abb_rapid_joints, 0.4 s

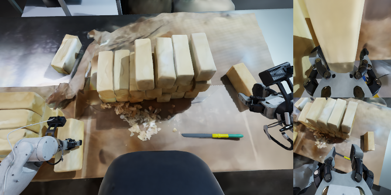R joints 135 -51 -103 -121 50 -9 44, 375 -328 444, 73 27 -63, 35 -94 1, 48. L joints -62 17 60 -132 14 32 -80, 293 367 108, 22 -1 -97, 1 -100 1, 105. Camera 168 1 922, 39 -2 -92, -4 -100 0
T_ROB_R: MoveAbsJ [134.8,-50.6,-103.2,-120.9,49.7,-9.4,43.6], vmax, fine, tool0;
T_ROB_R: g_MoveTo 47.7;
T_ROB_L: MoveAbsJ [-62.3,17.4,60.5,-132.1,14.5,31.7,-79.7], vmax, fine, tool0;
T_ROB_L: g_MoveTo 105.3;

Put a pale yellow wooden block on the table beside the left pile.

T_ROB_R: g_MoveTo 47.6;
T_ROB_L: MoveAbsJ [-56.4,15.5,61.5,-131.0,13.5,31.6,-72.7], vmax, fine, tool0;
T_ROB_L: g_MoveTo 100.5;
